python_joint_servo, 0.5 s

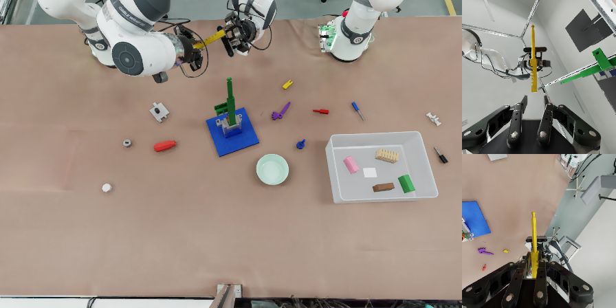R joints 60 5 -22 -113 44 90 101, 248 -79 331, -68 31 -66, -73 -40 56, 18. L joints -92 35 -5 -136 115 49 -38, 195 24 321, 70 -28 66, 71 39 -58, 40. Camera 871 50 1022, -35 -4 -94, 0 100 -4
right.servo_j([1.051, 0.082, -0.380, -1.968, 0.763, 1.570, 1.764])
right.gripper.move(0.018)
left.servo_j([-1.611, 0.610, -0.081, -2.382, 2.009, 0.862, -0.655])
left.gripper.move(0.040)

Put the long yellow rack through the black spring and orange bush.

right.servo_j([1.052, 0.072, -0.380, -1.970, 0.749, 1.568, 1.779])
right.gripper.move(0.000)
left.servo_j([-1.623, 0.625, -0.076, -2.373, 2.026, 0.847, -0.650])
